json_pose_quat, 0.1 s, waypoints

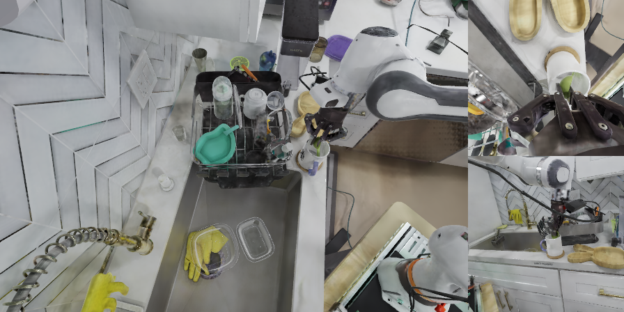R 497 -25 120, -8 24 -97, -93 -36 -1, 13. Camera 379 423 765, 35 -29 -89, -65 -76 0
{"arm": {"position": [0.497, -0.025, 0.120], "rotation": [0.077, -0.818, 0.561, 0.103], "gripper": 0.013}}

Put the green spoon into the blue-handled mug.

{"arm": {"position": [0.497, -0.024, 0.143], "rotation": [0.077, -0.815, 0.563, 0.109], "gripper": 0.000}}
